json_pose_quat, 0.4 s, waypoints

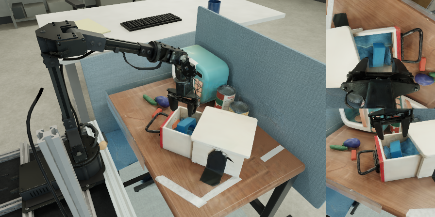R 297 -10 122, 3 -11 -99, -50 86 -11, 45. Camera 24 -455 543, 33 70 -63, 90 -43 0
{"arm": {"position": [0.297, -0.010, 0.122], "rotation": [0.001, 0.262, -0.964, 0.055], "gripper": 0.045}}

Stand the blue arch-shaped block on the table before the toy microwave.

{"arm": {"position": [0.305, -0.019, 0.079], "rotation": [-0.011, 0.259, -0.964, 0.064]}}
